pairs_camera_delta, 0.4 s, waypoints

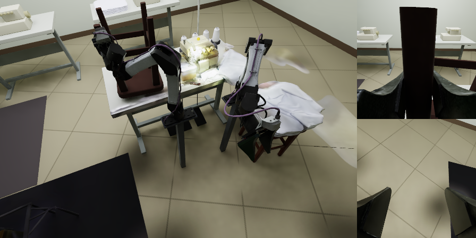R 324 135 682, 40 86 -33, -87 24 -43, 87. L -388 -407 900, -38 -89 24, 92 -34 18, 34. Camera 844, -5 -60 -80

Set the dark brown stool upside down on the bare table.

R: position x=+0 y=+0 z=+1 rotation rx=+0.0 ry=-0.1 rz=+0.7 | L: position x=-8 y=+22 z=+26 rotation rx=-3.2 ry=+4.0 rz=-1.4 grip=-34
